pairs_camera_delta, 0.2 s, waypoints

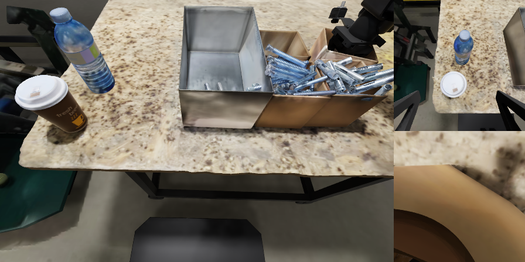R 370 -181 483, -12 50 86, 97 -11 20, 24. L -276 -135 176, -1 -16 99, 100 2 1, 99. Base. Camera 358, 2 -52 -85

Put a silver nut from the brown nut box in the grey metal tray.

R: position x=-1 y=+0 z=+1 rotation rx=+0.0 ry=+0.1 rz=+0.0 grip=+1 | L: position x=+0 y=+0 z=+0 | base forward=+0 left=+0 turn_left=+0.0
